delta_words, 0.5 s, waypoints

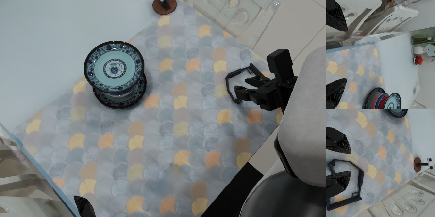R 240 861 429, -38 73 57, 84 2 54, 37. L -243 737 65, -42 57 71, 87 1 50, 92. Camera 970, 0 93 38, 100 0 0

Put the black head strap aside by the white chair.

R left 1 down 31 near 16 tipnear 2 cw 6 tipright 2 close 1
